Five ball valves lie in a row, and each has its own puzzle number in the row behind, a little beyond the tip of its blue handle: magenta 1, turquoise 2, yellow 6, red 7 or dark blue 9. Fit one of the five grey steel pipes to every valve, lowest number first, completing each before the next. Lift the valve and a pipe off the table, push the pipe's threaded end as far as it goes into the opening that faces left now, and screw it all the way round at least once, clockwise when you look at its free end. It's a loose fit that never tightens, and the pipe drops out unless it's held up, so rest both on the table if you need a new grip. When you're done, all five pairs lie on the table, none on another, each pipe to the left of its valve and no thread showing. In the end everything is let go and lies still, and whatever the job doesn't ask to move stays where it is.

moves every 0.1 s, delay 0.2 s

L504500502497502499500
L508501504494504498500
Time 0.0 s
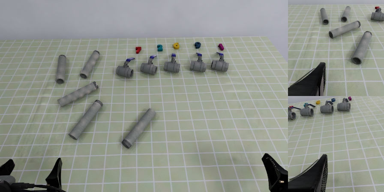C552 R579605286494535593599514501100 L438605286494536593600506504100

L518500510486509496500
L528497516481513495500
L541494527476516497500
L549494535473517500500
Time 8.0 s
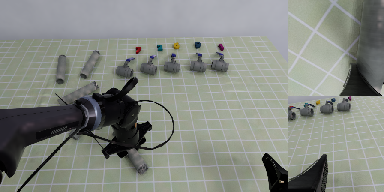C552 R579605286494535593599514501100 L488634303498600497576503565032

L505499513504472497490
L504498510503484497490
L504498509503492498490
L503498507502496499490
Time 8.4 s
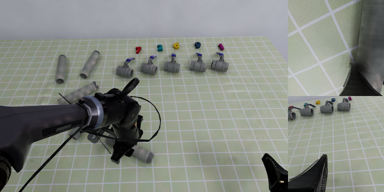C552 R579605286494535593599514501100 L487636305499600498541502591032

L502498506502498499514
L502498506502499499507
L502498505
L502498504
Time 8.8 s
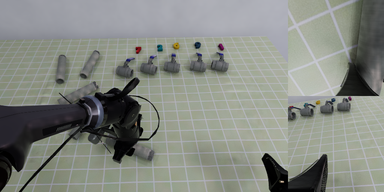C552 R579605286494535593599514501100 L488636306500600500538500593038

L501498503
L501499502
L501499502
L501497502500500499507
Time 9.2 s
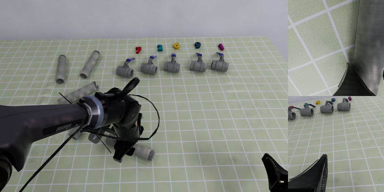C552 R579605286494535593599514501100 L488636306500600501537499593039

L501496502500500500507
L500497500
L500498499
L499499498
L499499498
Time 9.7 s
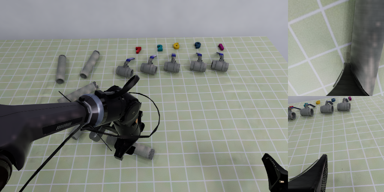C552 R579605286494535593599514501100 L489635308501600502537498593045

L499499498
L499500498
L499500498
hold
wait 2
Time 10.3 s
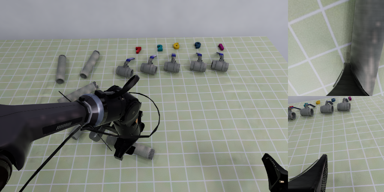C552 R579605286494535593599514501100 L488635308501600502537498593045

hold
hold
hold
R500499502499500498500 L500494499
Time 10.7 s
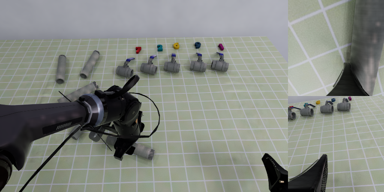C552 R579605286494535593599514501100 L488635307501600501537499593045

R501498503498500497500 L500488500
R501495509497499492500 L500477500500501499500
R502491514496498489500 L501469501501503499500
R502486523494496484500 L499469500500512499500
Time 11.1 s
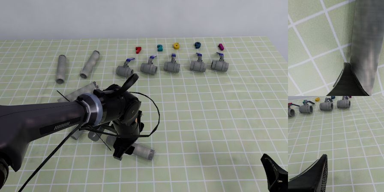C552 R579606286495538592599512501100 L488633307500600501537499593045

R502483530493494481500 L497474500499520500500
R501481542492492478500 L495485500498532500500
R500481550492490476500 L495493501497539500500
R500486561491488476500 L495498502498546499500
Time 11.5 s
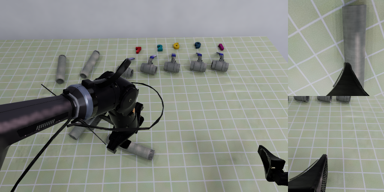C552 R579604293498549587600496505100 L487624308500600501551499586045

R501491568489487476500 L495499503498549498500
R502498576488486476500 L495500503498552497500
R503504580488485477500 L494501503498552496500
R504511583487485478500 L495501504499553496500
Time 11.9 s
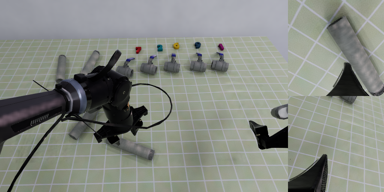C552 R579601313501561579594472520100 L485623308500600499587501550045

R505517584486485478500 L495502504499553495500
R507522583485485479494 L495502504500553495500
R509525582484485479494 L495503504500553494500
R509527577483484480488 L495503504501552494500
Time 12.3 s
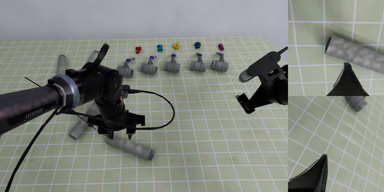C552 R579606341505572569579456542099 L482623309503600496600497491045

R509526573482483481490 L495503504502552493500
R508523563482483482484 L495502504503552493500
R507519554482483484488 L495503503503553492500
R505513539483484488485 L495503503503553492500
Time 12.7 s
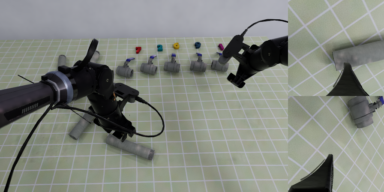C552 R581615368510582556558450564083 L480623310506600495577492436045

R502508528484485490489 L495504502503552492500
R500506517486488493487 L495504502504551491500
R500505510488490495491 L496504503505550491500
R500508505491493498492 L497504502505545491505
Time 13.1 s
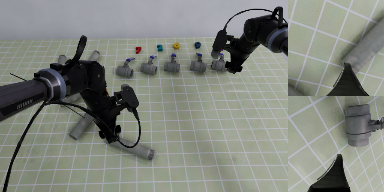C552 R582620383514589543538455581063 L477623311511599495526492404045

R500511503494495499495 L497504501504540492505
R501510502497498500500 L498504500503529494500
R502508502 L499504499501520496500
R502503501 L501504498499510497500
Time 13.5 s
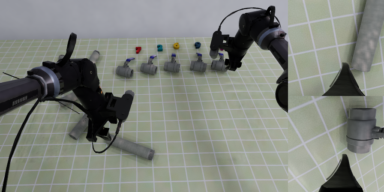C552 R582624386513592536530462588053 L475623313517598494475499403050

L501504497498504498500
R502498500 L502503497
R502498500 L502503497
R502498500 L502503497
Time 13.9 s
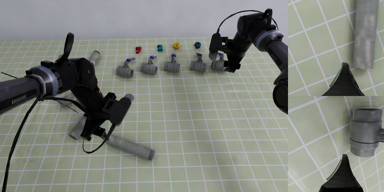C552 R582626386514593535529463588053 L474624313518598494462501407050

R502498500 L502503497
R501498500 L502503498
L501502498
hold
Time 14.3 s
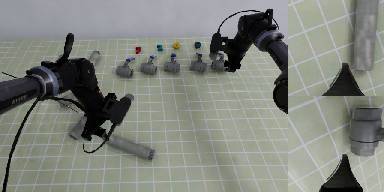C552 R582626386513593535530463588053 L475624312519598493463500407050

hold
hold
R501504502 L500506498
R501508504 L501510497
R502515506500499500500 L502517496501501500500
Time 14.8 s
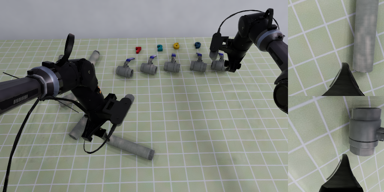C552 R582625386513593535530463588053 L475624312519598492463499407050

R502523508 L504522497
R503524509 L505523498
R502523510 L506522499
R502517509 L506517501
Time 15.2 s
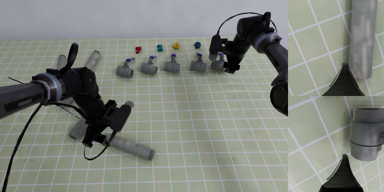C552 R583629388513593534530463588053 L474630310519598490463498407050

R501512507 L505512502
R501507505 L504506503
R500503504 L503503503
R500502504 L503501503
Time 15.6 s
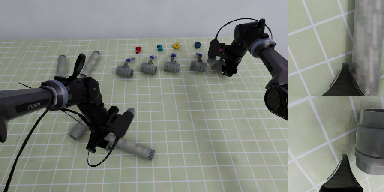C552 R583635389513593534530464588053 L475635309519598491463498407050

R500502503 L503500502
R500503503 L503500502
R500503502 L503500502
R500503502 L502500502
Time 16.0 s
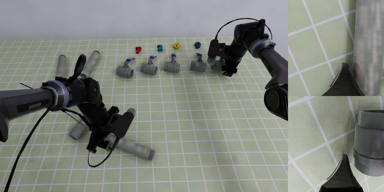C552 R583635390513593535530463588053 L475636309519598491463499407050

hold
hold
hold
hold
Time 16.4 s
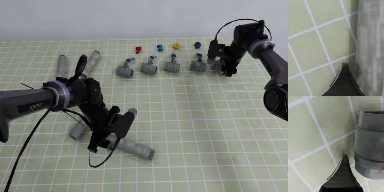C552 R583636390513593535529463588053 L476636309519598492463500407050

hold
R500499500500499500478 L500500500500500500471
R500499500500499500478 L500499500500501500471
R500493499501499500489 L499496501500501500484
R499487498501500500489 L499492501500500500490
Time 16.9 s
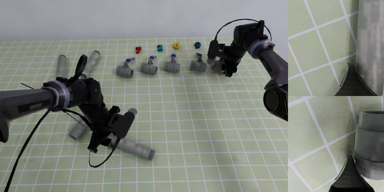C552 R584636390513593535529463588043 L476636309519598492463500407034

R497475493502498500489 L499482501500500500490
R495462489503497500490 L498473501500500500490
R488454479503492500490 L503466497498495498490
R481448474505488501490 L508462494497490496490
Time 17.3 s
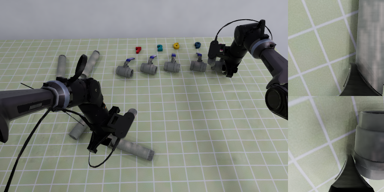C552 R584635388512593534528464589043 L476635309519598491462498407032

R471452459506482501490 L519469486493481493490
R463461447506478501490 L528476478489474491490
R458472433506476501490 L538483471483467490490
R455481424506475501490 L543487464479463489490
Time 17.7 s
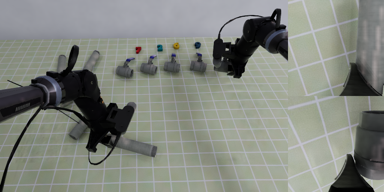C552 R580624376507594534516465592043 L478627306523597488474494404032

R457488418506476501490 L546488461475460490490
R459493416506476501490 L548488461474458491490
R463498418507477501490 L547488465474459493490
R466502421507478500490 L544488468475461494490
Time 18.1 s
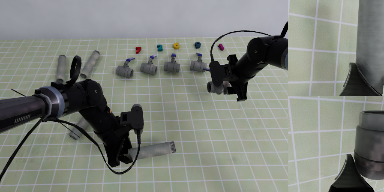C552 R566621348496594535490465593043 L491626293538590477513471405032

R471504432506481500490 L538489475478468496490
R475505441505483501490 L533490481481473497490
R478505458505488501490 L528493491487481497490
R479505470505491501490 L524496498492487497490
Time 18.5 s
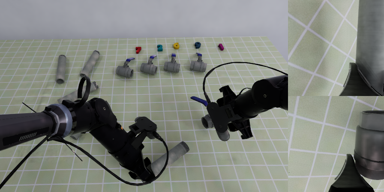C552 R556624321488593535467463587043 L503626282550582471548446431032

R482503484504496502490 L518498503497494497490
R486501492504498502490 L514498505499497497490
R491497498504500502490 L510495505501499497490
R495495501504500501490 L509492505502500497490
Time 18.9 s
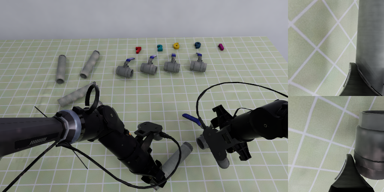C552 R550627310484592535459462583043 L509627280554579470557440444032

R497495502503500501490 L508490506502500497490
R498495501 L508490506502500496490
R498495501 L507490506502500496490
R498495501 L507490506502501496490
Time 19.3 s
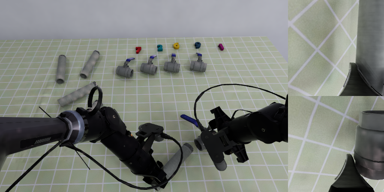C552 R549628310484592536459461583043 L510628279554579470558440445032

R498496501 L506491505502501497490
R499497501 L504493502
L501495500
L500497498
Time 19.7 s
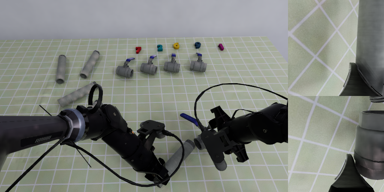C552 R549627310483591537459459582043 L511627281555578472557440444032

L500497499
L500498500
hold
hold
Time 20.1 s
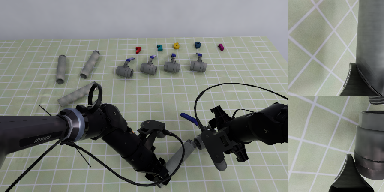C552 R549627310483591538459459582043 L511626281556578471556439444032

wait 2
L504499502
L509497503
L511497503
L510499501
L508502499
